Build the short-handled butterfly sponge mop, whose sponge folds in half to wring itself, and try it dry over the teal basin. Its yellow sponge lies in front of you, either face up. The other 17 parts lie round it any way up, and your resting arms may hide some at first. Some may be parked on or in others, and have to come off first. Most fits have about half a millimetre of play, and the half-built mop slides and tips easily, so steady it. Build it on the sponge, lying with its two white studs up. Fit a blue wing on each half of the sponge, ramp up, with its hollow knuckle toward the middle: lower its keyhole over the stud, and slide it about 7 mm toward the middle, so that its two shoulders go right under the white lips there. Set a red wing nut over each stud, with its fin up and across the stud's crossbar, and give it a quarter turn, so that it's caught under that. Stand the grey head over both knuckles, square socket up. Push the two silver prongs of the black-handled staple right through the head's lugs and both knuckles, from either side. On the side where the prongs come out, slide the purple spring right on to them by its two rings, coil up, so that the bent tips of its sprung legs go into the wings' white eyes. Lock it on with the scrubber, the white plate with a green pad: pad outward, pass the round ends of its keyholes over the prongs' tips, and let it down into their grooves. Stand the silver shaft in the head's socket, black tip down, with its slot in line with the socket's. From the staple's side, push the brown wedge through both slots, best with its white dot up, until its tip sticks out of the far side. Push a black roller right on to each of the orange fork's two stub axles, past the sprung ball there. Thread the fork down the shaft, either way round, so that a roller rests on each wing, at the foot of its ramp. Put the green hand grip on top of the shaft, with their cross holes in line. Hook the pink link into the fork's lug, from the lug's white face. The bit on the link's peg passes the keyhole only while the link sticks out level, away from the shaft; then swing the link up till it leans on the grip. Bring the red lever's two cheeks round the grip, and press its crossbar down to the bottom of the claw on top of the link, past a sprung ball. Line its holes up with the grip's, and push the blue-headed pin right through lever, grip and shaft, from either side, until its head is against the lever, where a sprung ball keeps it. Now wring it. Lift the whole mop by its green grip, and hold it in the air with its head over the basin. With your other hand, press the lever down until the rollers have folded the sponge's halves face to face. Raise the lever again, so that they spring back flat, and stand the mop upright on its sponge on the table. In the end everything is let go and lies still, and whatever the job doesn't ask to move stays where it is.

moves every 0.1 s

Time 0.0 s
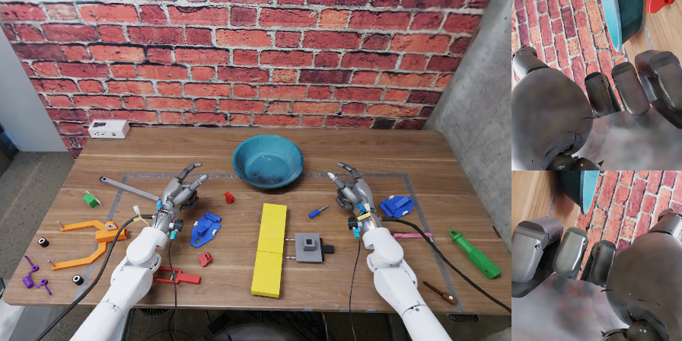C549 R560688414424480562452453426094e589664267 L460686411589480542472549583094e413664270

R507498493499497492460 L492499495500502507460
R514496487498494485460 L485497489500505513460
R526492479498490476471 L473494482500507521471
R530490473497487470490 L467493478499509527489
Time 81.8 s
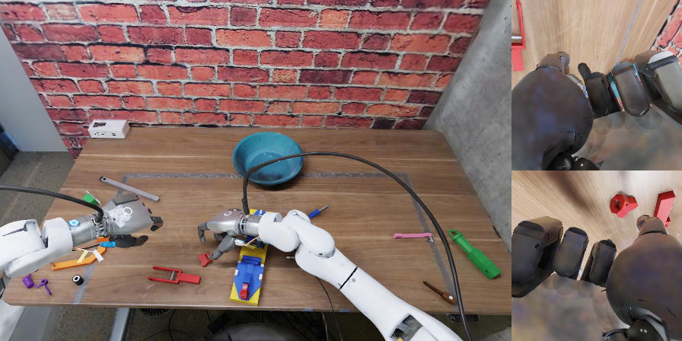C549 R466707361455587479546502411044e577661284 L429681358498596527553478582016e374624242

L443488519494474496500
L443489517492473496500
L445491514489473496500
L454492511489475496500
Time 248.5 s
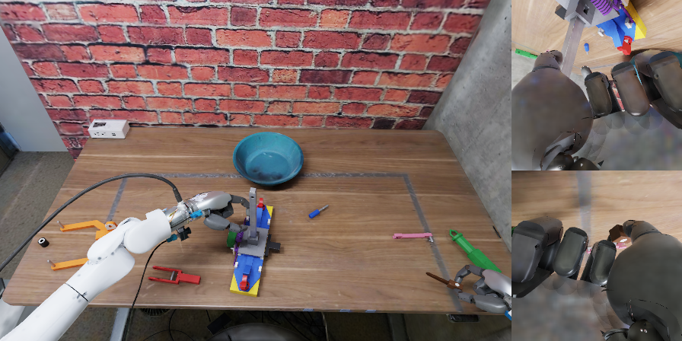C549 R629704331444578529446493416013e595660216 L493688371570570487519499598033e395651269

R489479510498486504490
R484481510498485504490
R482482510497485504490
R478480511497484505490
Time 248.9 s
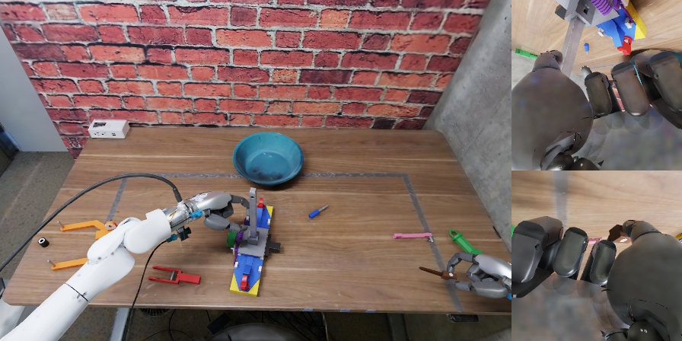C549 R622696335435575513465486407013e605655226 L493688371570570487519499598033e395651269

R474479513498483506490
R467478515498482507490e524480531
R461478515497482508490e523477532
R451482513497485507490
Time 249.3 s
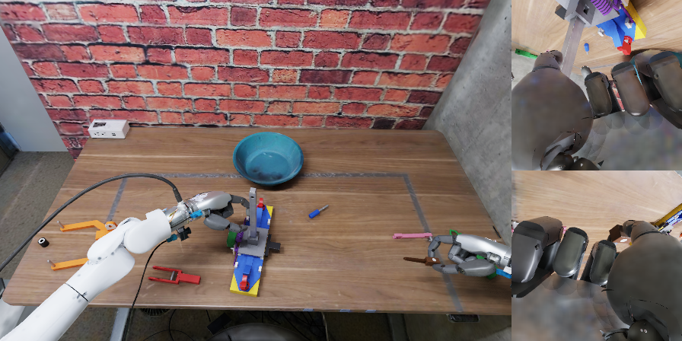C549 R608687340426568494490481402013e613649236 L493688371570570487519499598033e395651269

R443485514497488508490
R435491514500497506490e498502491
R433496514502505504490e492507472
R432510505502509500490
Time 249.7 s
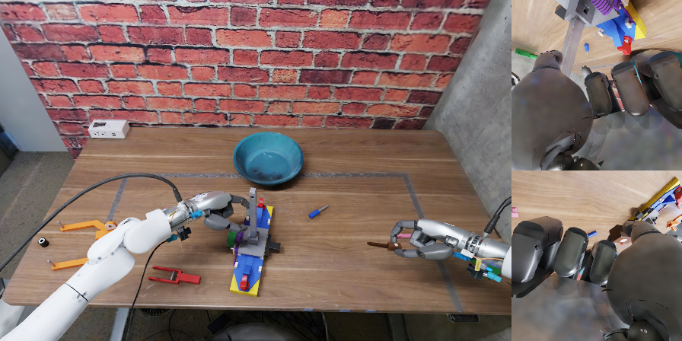C549 R584684348422563496491482402013e611651234 L493688371570570487519499598033e395651269

R432516505503512498490
R432518508505510497490
R432519510506508496490
R432522513505504495490
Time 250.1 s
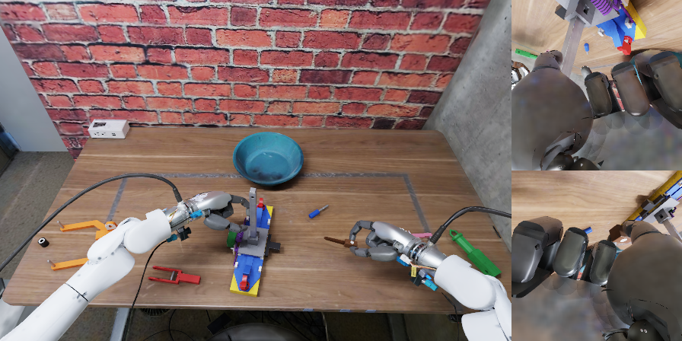C549 R563690354426567511476489404013e602657224 L493688371570570487519499598033e395651269

R431523513505501495490
R433524516504498495490
R433524516504497495490e486514526
R443523515503497496490e487511526
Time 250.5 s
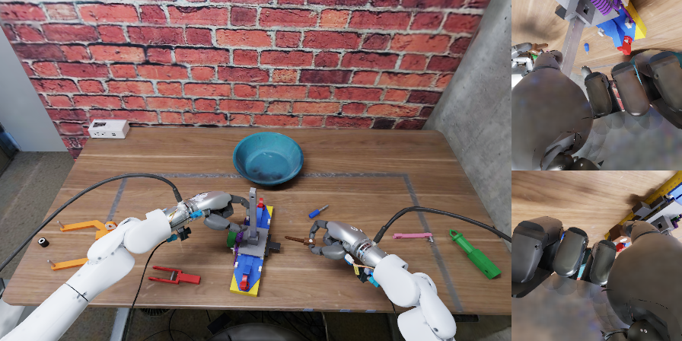C549 R535702361433572515475497403013e595664231 L493688371570570487519499598033e395651269

R451524510502496496490
R464519508501498497490
R472514506501498499490
R485507503
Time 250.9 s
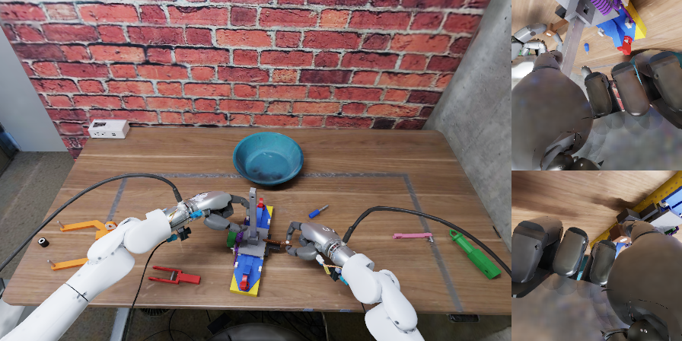C549 R522709364435574514478500402013e590667237 L493688371570570487519499598033e395651269

R495502501
R500499501
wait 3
L502509500
L503517500
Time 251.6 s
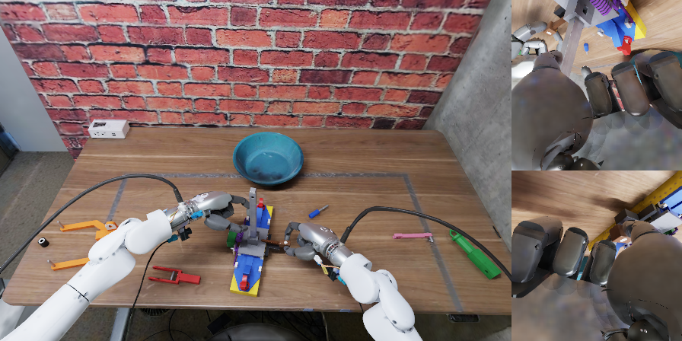C549 R521709364435574514479500402013e590667238 L493690371570570487519499598033e395652269

L504523499
L504521499
L503515499
L504511499
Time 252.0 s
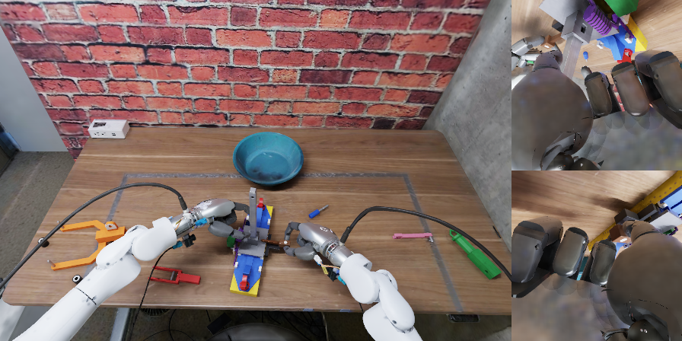C549 R521709364435574514479500402013e590667238 L494696370570570487519499598034e397654269

L505509500
L506508499
L505506499
L504506499
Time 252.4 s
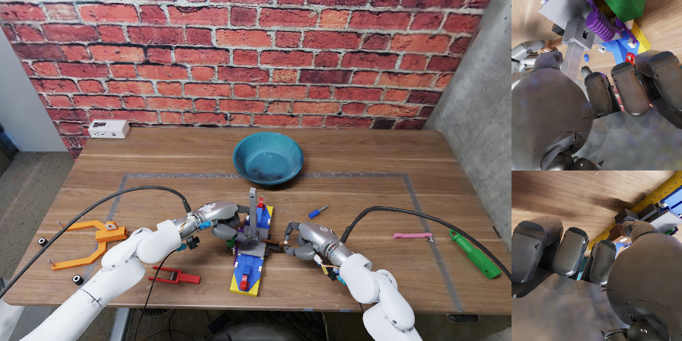C549 R522709364435574514479500402013e590667238 L497699370570570487519499598034e399655269

L504506499
L503504499
L502503500
L501503500
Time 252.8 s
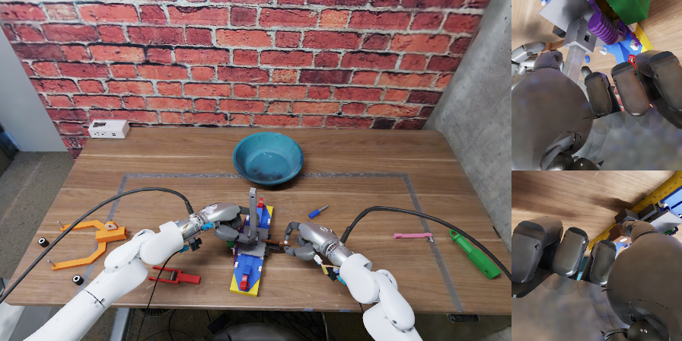C549 R522709364435574514479500402013e590667238 L498701370570570487520499598034e400656269

L501503500
hold
L499502500499500500465
L499501501499500500465
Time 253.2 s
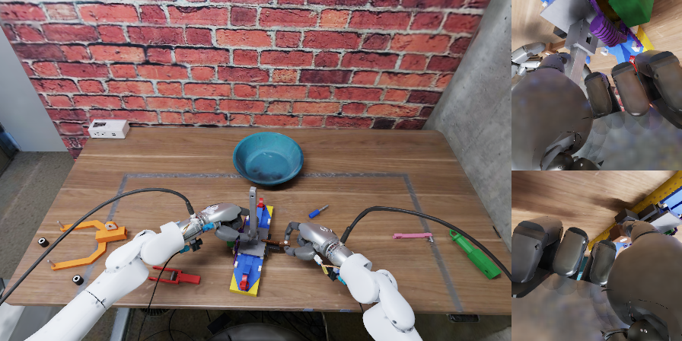C549 R522709364435574514479500402013e590667238 L498701370570570486520499598014e400656270

L499501501500500500488
L499501501500500500488
L499501500500500500488
hold
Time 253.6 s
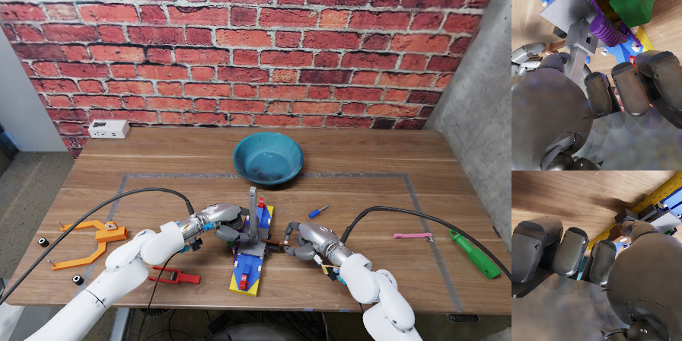C549 R522709364435574514479500402013e590668238 L498701370570570486520499598014e400656270

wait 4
R499500501500503500490
R497500502501505500490
R494500499
R493501496
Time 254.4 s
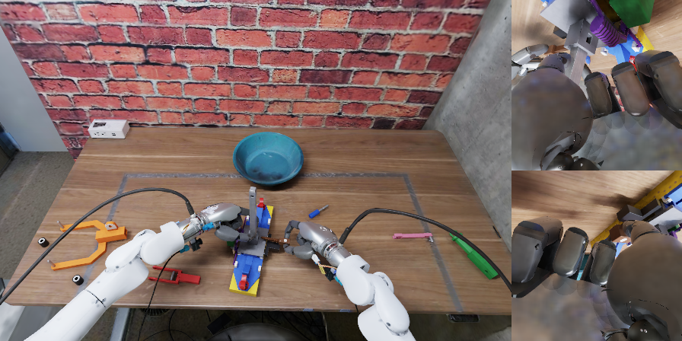C549 R521709366436574518474501403013e588668237 L498701370570570486520499598014e400656270

R496501498
R495501498
R495501498
R496500499
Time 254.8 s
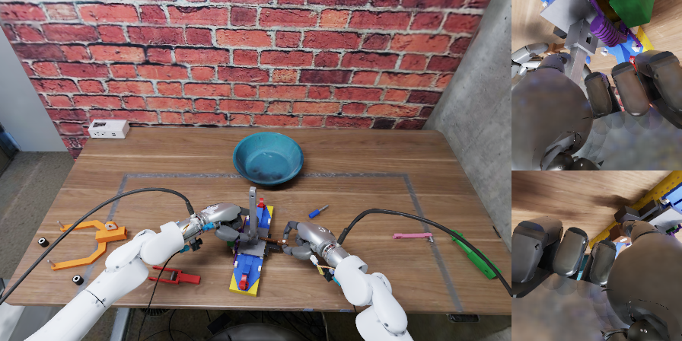C549 R520709365435574518474501403013e587669237 L498701370570570486520499598014e400656270

R496500500
R496500500
R495501499
R496501499
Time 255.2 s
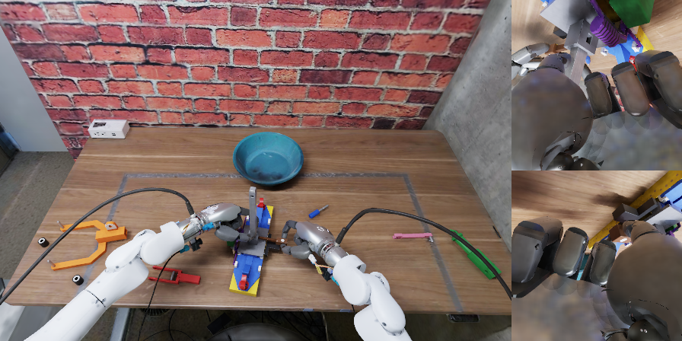C549 R519709366435574518474501403013e587669238 L498701370570570486520499598014e400656270

R496501499
R496501500
R496501500
R496501500
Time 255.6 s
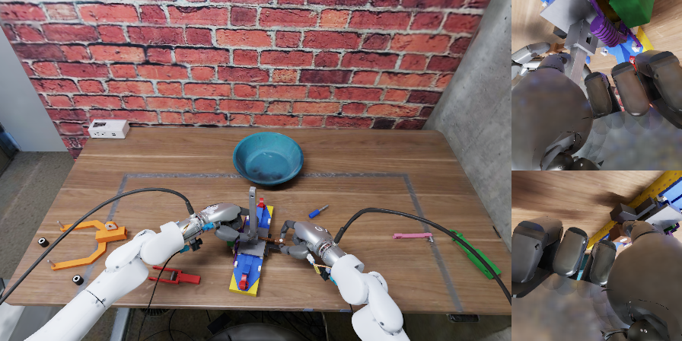C549 R518709366435574518474501403013e586669238 L498701370570570486520499598014e400656270

R497501500
R496501500
R496501500
R494501500
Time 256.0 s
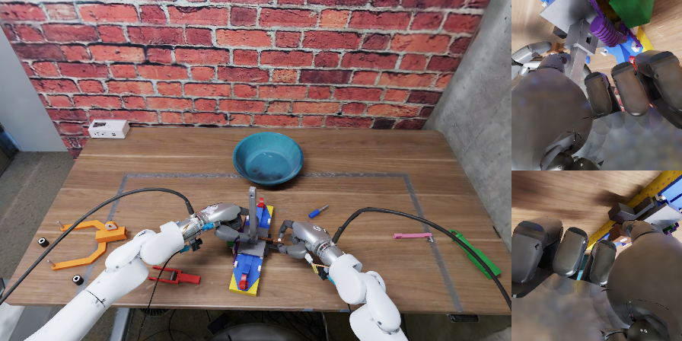C549 R517709366435574518474501403013e586669238 L498701370570570486520499598014e400656270

R494501500
R494500500
R494500500
R494501500
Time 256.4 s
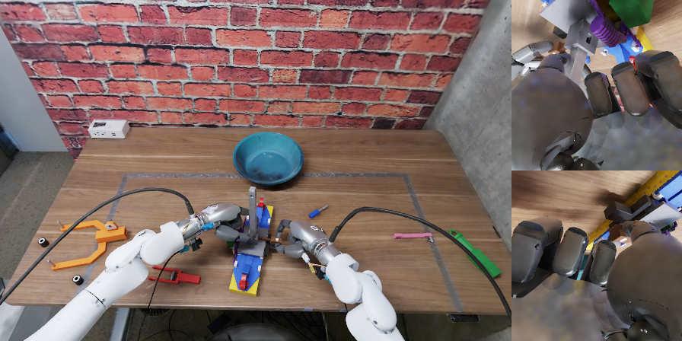C549 R515709367435574518474501403013e585670239 L498701370570570486520499598014e400656270

R494501500
R495501500
R495500500
R495501500
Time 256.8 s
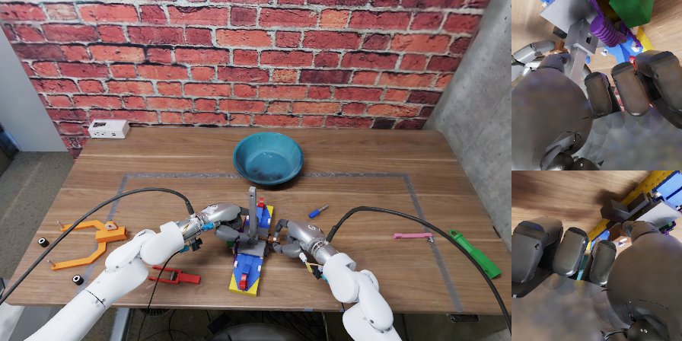C549 R514709367435574518474501403013e584670240 L498701370570570486520499598014e400656270

R495501500
R495501500
R494500500
R494500500
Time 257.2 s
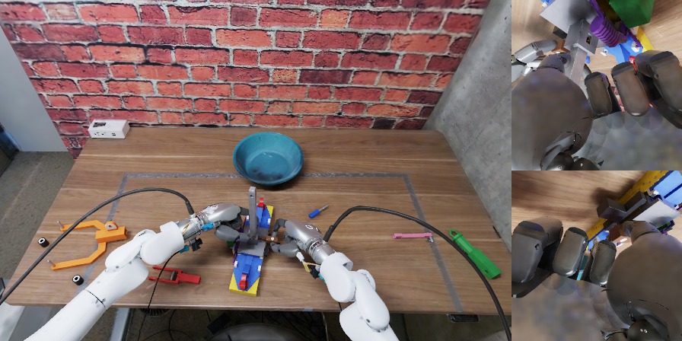C549 R512709367435574518474501403013e583671241 L498701370570570486520499598014e400656270

R494501500
R494501500
R494501500
R494500500
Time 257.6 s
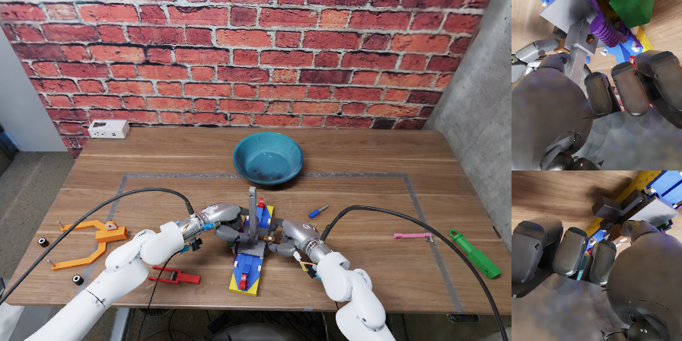C549 R510709368435574518474501403013e582671241 L498701370570570486520499598014e400656270

R494500500
R494500500
R494501500
R494501500
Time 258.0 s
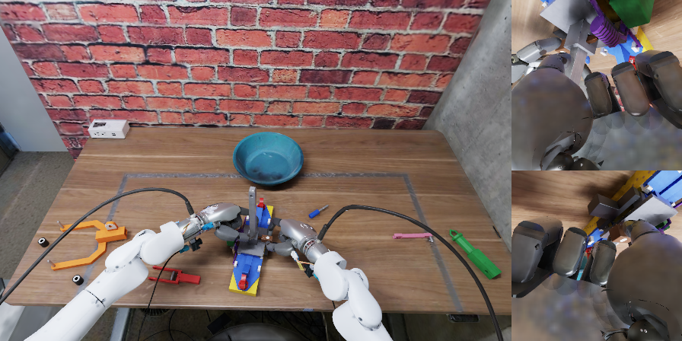C549 R508709368435574518474501403013e581671242 L498701370570570486520499598014e400656270

R494501500
R494500499
R493500499
R492500499
